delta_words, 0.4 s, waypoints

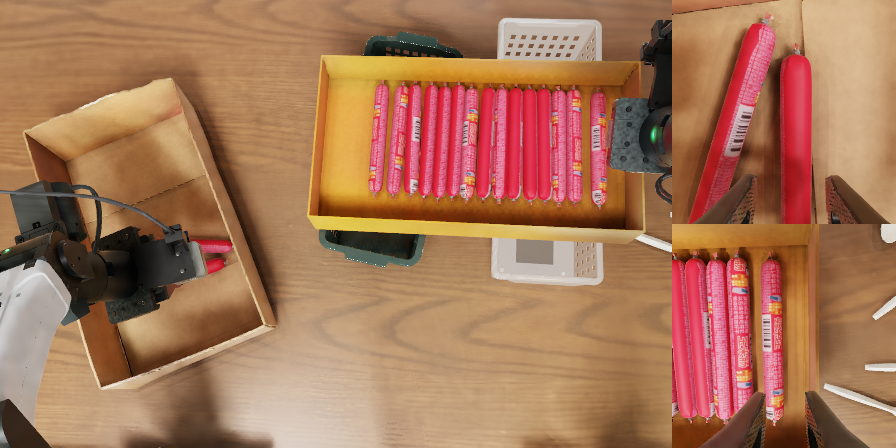R 256 677 237, 2 94 33, 100 1 -8, 20. L -292 821 121, 29 94 16, 28 8 -96, 34. Camera 875, -9 97 22, 100 9 0

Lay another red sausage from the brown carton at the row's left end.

R tipaway 0 close 1 L right 4 down 32 away 2 tipnear 4 tipright 2 open 1
